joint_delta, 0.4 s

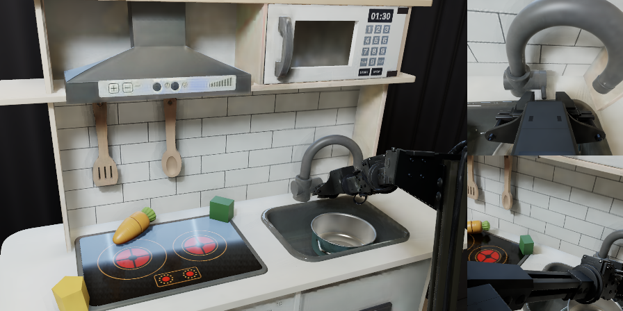R joints -29 17 12 73 15 -89, 424 -194 95, 83 -18 -53, -15 -98 10, 28. Camera -185 331 480, 83 -42 -38, -44 -90 4

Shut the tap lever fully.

R500500500500500500492
